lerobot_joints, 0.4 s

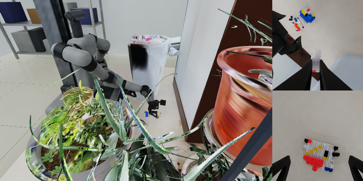R joints 8 -40 9 -74 -31 48 7, 521 -20 46, 44 0 -90, -15 -99 -8, 89. L joints 25 47 -44 -139 -117 17 -59, 335 54 143, 67 -3 -74, -55 65 -52, 11. Camera 430 -843 818, -8 82 -56, 100 10 0
{"right_j1.pos": 8.5, "right_j2.pos": -40.0, "right_j3.pos": 9.4, "right_j4.pos": -74.4, "right_j5.pos": -30.9, "right_j6.pos": 48.3, "right_j7.pos": 7.3, "right_grip.pos": 99, "left_j1.pos": 24.9, "left_j2.pos": 46.9, "left_j3.pos": -43.7, "left_j4.pos": -139.1, "left_j5.pos": -117.0, "left_j6.pos": 16.9, "left_j7.pos": -59.3, "left_grip.pos": 13}

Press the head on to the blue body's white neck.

{"right_j1.pos": 4.8, "right_j2.pos": -37.6, "right_j3.pos": 11.7, "right_j4.pos": -69.1, "right_j5.pos": -25.4, "right_j6.pos": 44.8, "right_j7.pos": 10.5, "right_grip.pos": 100, "left_j1.pos": 24.9, "left_j2.pos": 46.9, "left_j3.pos": -43.7, "left_j4.pos": -139.1, "left_j5.pos": -117.0, "left_j6.pos": 16.9, "left_j7.pos": -59.3, "left_grip.pos": 8}
